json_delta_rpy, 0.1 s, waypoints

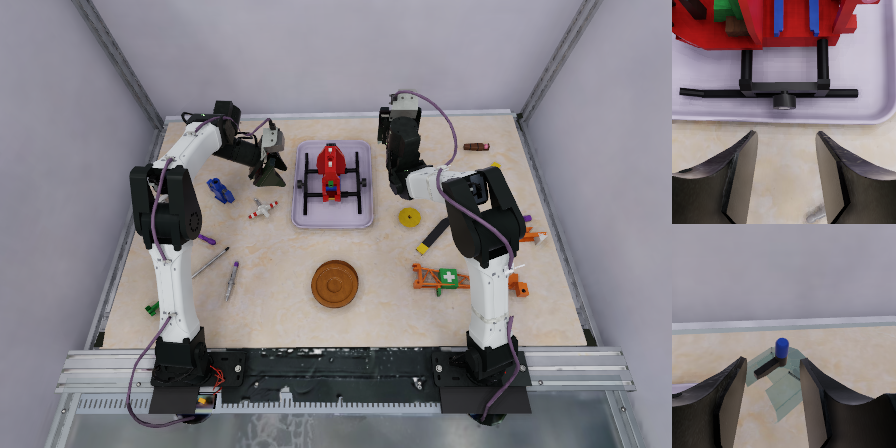R 595 -157 155, 100 -7 -5, -7 -100 4, 45. L 474 145 82, 3 -84 -54, -100 -2 -3, 48. Camera -114 -18 855, 49 2 -87, 0 -100 -2

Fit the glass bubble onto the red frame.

{"right": {"position": {"x": 8.1, "y": -6.6, "z": 4.6}, "rotation": {"roll": 1.8, "pitch": -3.0, "yaw": -2.3}, "grip": 0.51}}
